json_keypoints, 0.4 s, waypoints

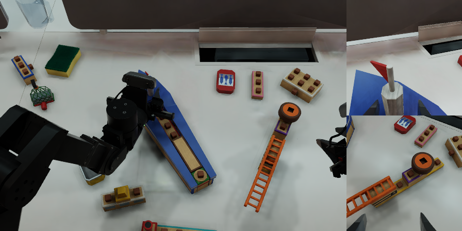R 324 -307 189, 65 40 -65, 53 -85 1, 50. L 519 65 84, 95 -26 -19, -27 -96 -1, 35. Camera -3 -8 719, 57 2 -82, 3 -100 0
{"right": {"points": [245.8, -354.7, 266.6, 304.8, -276.7, 188.6, 342.3, -336.3, 189.1]}, "left": {"points": [405.8, 96.2, 106.2, 511.9, 38.1, 83.4, 526.8, 91.0, 83.9]}}

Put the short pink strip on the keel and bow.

{"right": {"points": [245.8, -354.8, 266.6, 304.5, -276.4, 188.6, 342.6, -336.9, 189.2]}, "left": {"points": [407.7, 97.2, 112.2, 515.0, 40.1, 92.1, 529.3, 94.4, 92.4]}}
